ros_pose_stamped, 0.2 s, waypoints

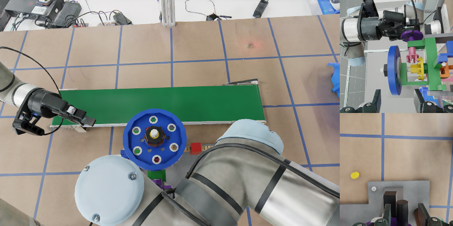R 203 58 243, 0 0 -100, -4 100 0, 40. L 403 216 289, -40 -91 10, 1 -11 -99, 48. Camera 179 -22 807, 41 3 -91, -2 -100 -5
right_pose: {position: {x: 0.2034, y: 0.0585, z: 0.2433}, orientation: {x: -0.022, y: 1.000, z: 0.001, w: 0.000}}
right_gripper: {position: 0.0401}
left_pose: {position: {x: 0.4035, y: 0.2159, z: 0.2891}, orientation: {x: -0.153, y: -0.655, z: 0.728, w: 0.133}}
left_gripper: {position: 0.0485}

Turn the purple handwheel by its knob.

right_pose: {position: {x: 0.2034, y: 0.0562, z: 0.2427}, orientation: {x: -0.021, y: 1.000, z: 0.001, w: 0.003}}
right_gripper: {position: 0.0363}
left_pose: {position: {x: 0.4036, y: 0.2166, z: 0.2898}, orientation: {x: -0.149, y: -0.655, z: 0.729, w: 0.132}}
left_gripper: {position: 0.0475}
